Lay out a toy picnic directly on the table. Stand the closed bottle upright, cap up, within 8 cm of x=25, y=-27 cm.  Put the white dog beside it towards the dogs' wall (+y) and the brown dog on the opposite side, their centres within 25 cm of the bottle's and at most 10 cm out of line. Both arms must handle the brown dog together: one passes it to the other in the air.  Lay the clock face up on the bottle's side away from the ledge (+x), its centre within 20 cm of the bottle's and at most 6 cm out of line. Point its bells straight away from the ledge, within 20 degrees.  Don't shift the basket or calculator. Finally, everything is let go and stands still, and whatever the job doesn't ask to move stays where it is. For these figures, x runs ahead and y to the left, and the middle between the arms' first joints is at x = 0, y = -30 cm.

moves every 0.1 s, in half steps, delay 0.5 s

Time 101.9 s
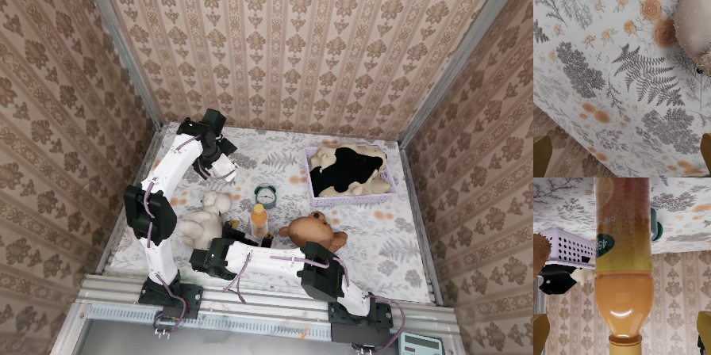C557 R495701332530553579406501535097 L464695390510596527432526431097

hold
hold
hold
hold
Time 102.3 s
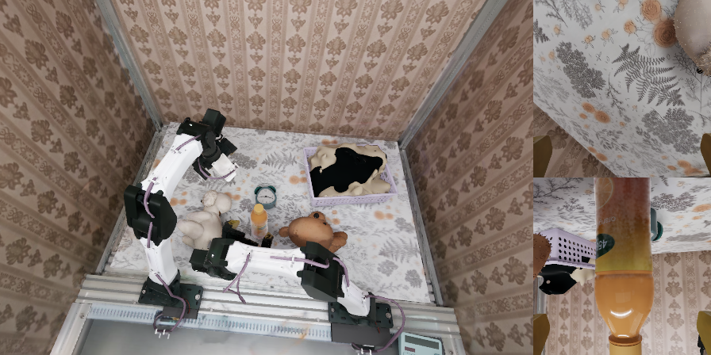C557 R495701332530553579406501535097 L464695390510596527432526431097

hold
hold
hold
hold
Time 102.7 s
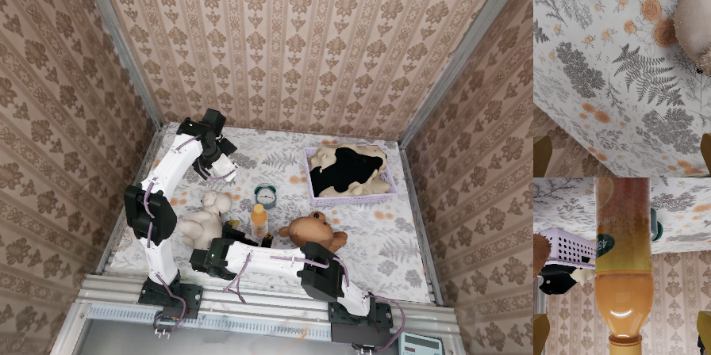C557 R495701332530553579406501535097 L464695390510596527432526431097

done
